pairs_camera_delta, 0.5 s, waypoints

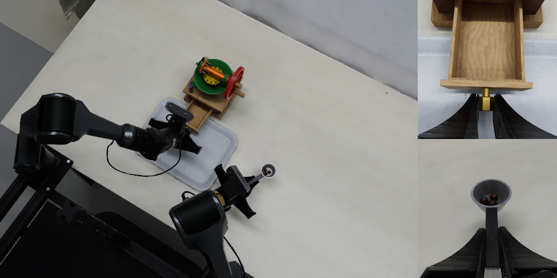R 120 119 1278, 72 -30 63, 55 80 -25, 11. L -74 -21 1341, 28 -15 95, 84 52 -16, 14. Camera 1307, 0 -31 -95

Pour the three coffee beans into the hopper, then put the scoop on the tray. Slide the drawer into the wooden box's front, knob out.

R: position x=+0 y=+0 z=+0 rotation rx=+0.1 ry=+0.1 rz=+0.1 grip=-10 | L: position x=+6 y=-6 z=+3 rotation rx=+0.4 ry=-0.7 rz=-2.6 grip=-14
